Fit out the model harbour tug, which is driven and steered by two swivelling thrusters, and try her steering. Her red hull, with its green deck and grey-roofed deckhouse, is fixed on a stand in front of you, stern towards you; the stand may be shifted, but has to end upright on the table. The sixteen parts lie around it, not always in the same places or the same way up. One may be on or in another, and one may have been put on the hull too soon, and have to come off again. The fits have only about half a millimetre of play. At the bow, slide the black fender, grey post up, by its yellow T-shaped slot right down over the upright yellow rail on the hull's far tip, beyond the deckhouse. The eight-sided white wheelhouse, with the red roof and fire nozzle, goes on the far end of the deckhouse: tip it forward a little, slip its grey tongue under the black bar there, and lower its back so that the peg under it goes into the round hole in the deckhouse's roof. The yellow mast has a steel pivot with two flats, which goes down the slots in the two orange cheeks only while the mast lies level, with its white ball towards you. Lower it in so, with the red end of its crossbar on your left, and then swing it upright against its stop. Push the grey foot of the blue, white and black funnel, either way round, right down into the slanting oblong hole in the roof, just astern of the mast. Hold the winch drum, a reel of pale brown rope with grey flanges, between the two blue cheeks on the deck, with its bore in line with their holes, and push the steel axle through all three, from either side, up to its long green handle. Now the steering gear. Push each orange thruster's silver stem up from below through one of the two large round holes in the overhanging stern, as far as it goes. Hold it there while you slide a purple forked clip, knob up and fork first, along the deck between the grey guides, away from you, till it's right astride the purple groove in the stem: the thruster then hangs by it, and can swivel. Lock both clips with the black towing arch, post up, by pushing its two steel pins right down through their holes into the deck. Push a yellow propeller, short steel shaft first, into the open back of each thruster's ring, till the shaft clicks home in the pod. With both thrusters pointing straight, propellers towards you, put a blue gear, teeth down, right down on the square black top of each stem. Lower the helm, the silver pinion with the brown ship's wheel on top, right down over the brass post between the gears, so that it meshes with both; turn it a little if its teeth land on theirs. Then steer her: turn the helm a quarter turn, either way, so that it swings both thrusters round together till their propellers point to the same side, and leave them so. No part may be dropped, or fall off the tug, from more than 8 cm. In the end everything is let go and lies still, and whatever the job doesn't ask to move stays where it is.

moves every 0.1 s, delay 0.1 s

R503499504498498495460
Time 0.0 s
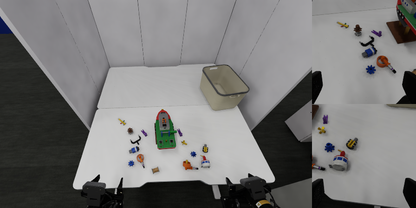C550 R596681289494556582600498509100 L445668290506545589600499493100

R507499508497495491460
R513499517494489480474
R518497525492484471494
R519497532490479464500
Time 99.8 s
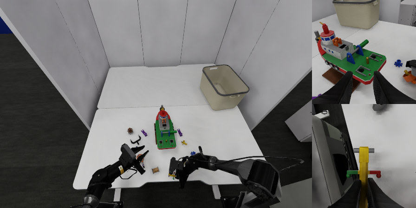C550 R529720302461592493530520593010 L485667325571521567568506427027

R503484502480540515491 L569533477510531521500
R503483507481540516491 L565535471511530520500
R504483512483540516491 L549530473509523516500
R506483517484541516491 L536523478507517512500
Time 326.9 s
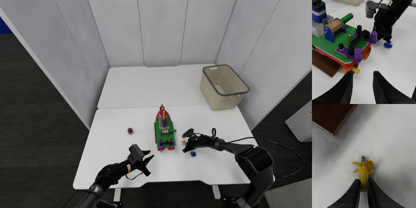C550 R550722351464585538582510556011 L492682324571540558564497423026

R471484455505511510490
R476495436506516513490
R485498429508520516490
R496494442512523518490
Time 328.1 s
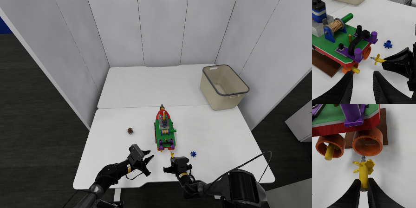C550 R524714322474546585594531512010 L492682324571540558564497423026

R502499519503504499490
R503499513502502498490
R501499508
R500499505
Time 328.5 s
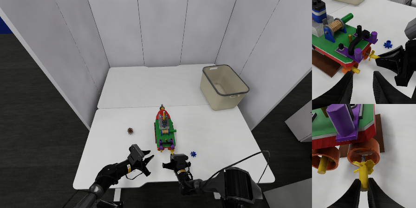C550 R524714326478544587595531508010 L492682324571540558564497423026

R500500504
R500500504
R500500503
R500500503
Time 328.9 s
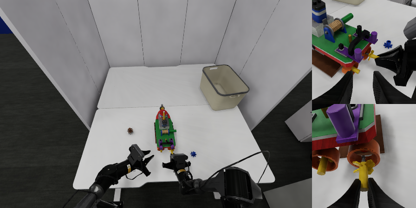C550 R524714327478544587595531508010 L492682324571540558564497423026

R501499502
R501499502
hold
hold
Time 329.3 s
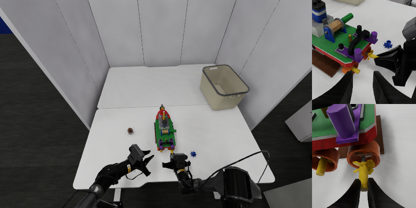C550 R524714327479544587595529508010 L492682324571540558564497423026

hold
hold
R499499501501502501490
R498498503501503501490
R498498504501504501490
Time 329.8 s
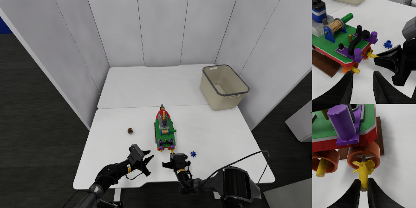C550 R524713328479543588595529508010 L492682324571540558564497423026

R500500505500504501490
R502501503
R503502502
R503501500
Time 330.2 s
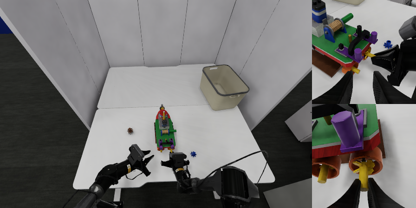C550 R523713329481542589595530506010 L492682324571540558564497423026

R502501500
R502501500
R502501500
R502501500
hold
